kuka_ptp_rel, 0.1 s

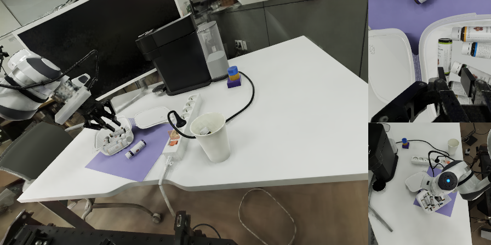R joints 36 24 -21 -135 -25 161 9, 512 103 79, 15 -26 -95, -50 81 -30, 29. Camera 38 -423 357, 76 40 -52, 22 -90 -38

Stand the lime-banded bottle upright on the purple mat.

PTP_REL {A1 0.07, A2 -0.05, A3 -0.07, A4 -0.03, A5 0.05, A6 -0.02, A7 -0.03}
GRIP(28.9)
